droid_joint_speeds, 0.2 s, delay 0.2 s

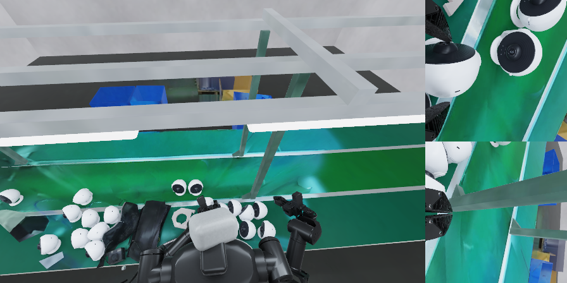R joints 13 -15 -44 -131 14 53 79, 374 -434 227, 74 33 -59, 39 -92 -3, 0. L joints -9 17 -48 -113 66 15 74, 424 12 94, 69 0 -72, 26 -94 24, 92. Camera -58 3 1319, 66 -5 -75, -8 -100 -1

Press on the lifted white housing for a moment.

[0.00, 0.00, 0.00, 0.00, 0.00, 0.00, 0.00, 1.00, -0.01, -0.02, 0.00, 0.07, -0.01, -0.02, -0.05, 0.00]
